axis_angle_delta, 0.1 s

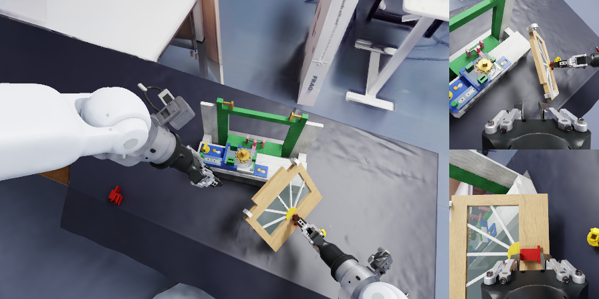R 425 -192 92, 57 56 -60, -18 -62 -76, 34. L 405 41 284, 14 -48 -87, -64 -71 29, 26. Camera 198 -45 898, 42 14 -90, 31 -95 0

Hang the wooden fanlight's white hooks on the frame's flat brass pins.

right position: -1.2 4.0 0.4; rotation: 0.89 -0.24 -0.38 6.7; gripper: 2.1
left position: 0.0 0.0 0.0; gripper: 2.6
